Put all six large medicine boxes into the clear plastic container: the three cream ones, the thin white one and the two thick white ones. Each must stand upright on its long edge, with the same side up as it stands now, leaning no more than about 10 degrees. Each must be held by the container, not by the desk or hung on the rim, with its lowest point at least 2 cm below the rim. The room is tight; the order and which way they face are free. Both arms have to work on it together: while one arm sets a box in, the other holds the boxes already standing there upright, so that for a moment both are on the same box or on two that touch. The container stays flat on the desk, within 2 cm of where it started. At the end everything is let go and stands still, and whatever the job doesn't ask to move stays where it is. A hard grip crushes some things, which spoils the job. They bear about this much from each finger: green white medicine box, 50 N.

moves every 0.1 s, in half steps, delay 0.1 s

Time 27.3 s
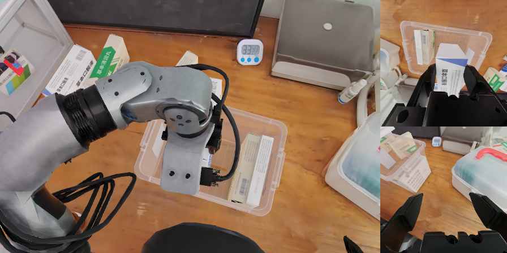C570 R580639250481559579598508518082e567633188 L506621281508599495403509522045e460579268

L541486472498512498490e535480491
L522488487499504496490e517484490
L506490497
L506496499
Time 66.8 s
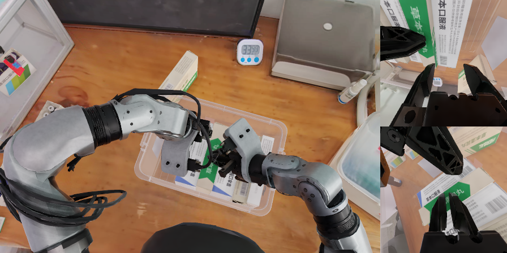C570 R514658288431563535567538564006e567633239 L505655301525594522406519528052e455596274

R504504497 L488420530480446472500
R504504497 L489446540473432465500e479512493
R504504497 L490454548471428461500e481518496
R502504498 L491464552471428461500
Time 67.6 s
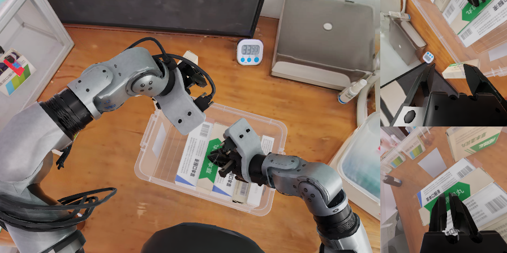C570 R514658288431563535567538563006e567633239 L503634314547585524428552454052e450594271

R502504498 L487496554467428462500
R502504498 L487502554467428462500
R502504498 L487508556467430462500e507530509
R502504498 L487514554467430460500e509532511
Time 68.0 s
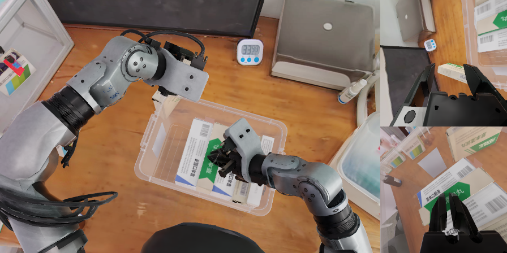C570 R514658288431563535567538563006e567633239 L503634323554579530466553422052e451597272

R502504498 L485512554468430460500
R502504498 L483510553471428461500
R504504497 L484522550469430462500
R504504497 L482532549467430462500
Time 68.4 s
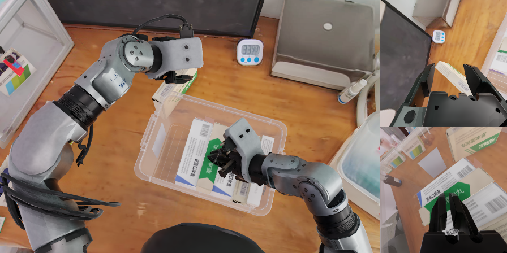C570 R514658288431563535567538563006e567633239 L502637332558571540513540409052e453602274

R502504498 L482538547467430462500
R502504498 L479550543469432464500
R502504498 L481562539469434464500
R502504498 L484562530476450471500
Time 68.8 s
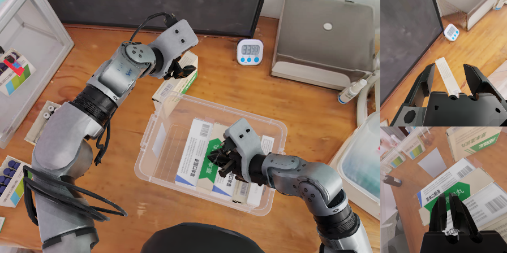C570 R514658288431563535567538563006e567633239 L501645339554567550555516418052e458608276

R502504498 L485554524483462478500
R502504498 L486530514492480489500
R502504498 L491512507497490496500
R504504497 L494500503
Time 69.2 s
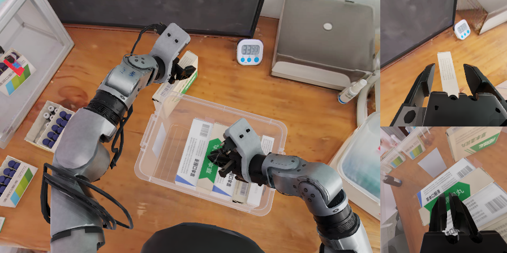C570 R514658288431563535567538563006e567633239 L500654343551566555573502431052e462614277

R502504498 L494500501
R502504498
R502504498 L496500499
R502504498 L496500499
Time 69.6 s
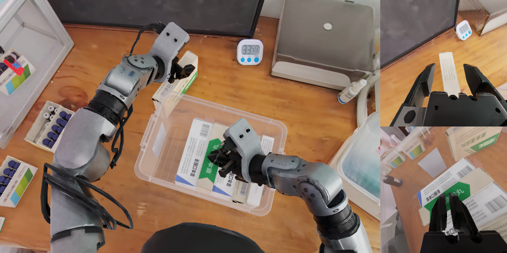C570 R514658288431563535567538563006e567633239 L499654343550566556574502432052e462614277

R502504498
R502504498
R502504498
R502504498
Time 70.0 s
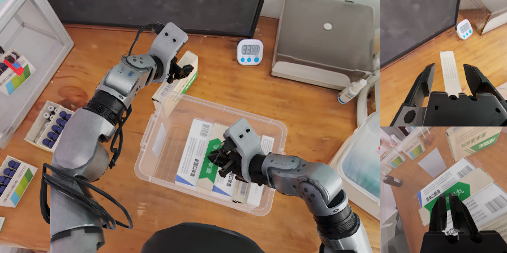C570 R514658288431563535567538563006e567633239 L499654343550567556574502432052e461614277

R502504498
R502504498 L506506501509508493506
R502504500 L512516502516514486506
R502504498 L510530503515512488500
R502504498 L505534505509506493500
R504504497 L499524504
